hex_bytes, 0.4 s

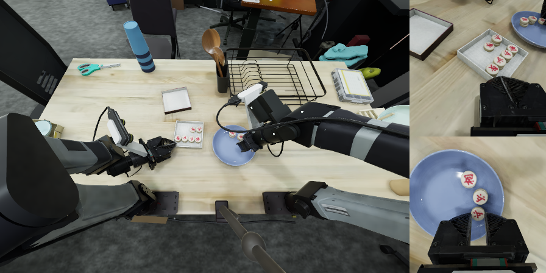R 169 494 194, -14 97 21, 83 0 56, 23. L -115 494 185, 77 37 52, 60 -13 -79, 0. Camera 525, 1 92 40, 100 -2 0

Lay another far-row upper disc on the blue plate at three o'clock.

8018008008007F9802D337FE8047FE800800800FFF
